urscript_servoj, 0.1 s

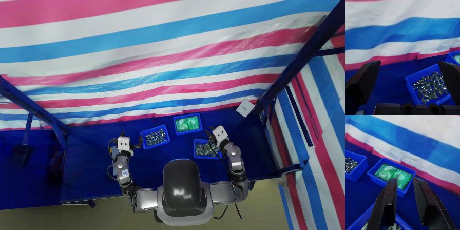R joints -10 -30 -20 -45 26 60 31, 290 -152 182, 79 48 -38, 54 -84 7, 21. L joints -11 24 36 -46 -21 71 -27, 298 212 177, 92 -24 -31, -23 -97 6, 82. Camera -11 32 1153, 37 -2 -93, -8 -100 -1
servoj([-0.1743, -0.5302, -0.3448, -0.7779, 0.4621, 1.0498, 0.5451]) # right
rq_move(189) # right
servoj([-0.1981, 0.4250, 0.6207, -0.8053, -0.3578, 1.2352, -0.4738]) # left
rq_move(0) # left

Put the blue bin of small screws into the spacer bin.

servoj([-0.2077, -0.5674, -0.2165, -0.7665, 0.4243, 1.0171, 0.5595]) # right
rq_move(193) # right
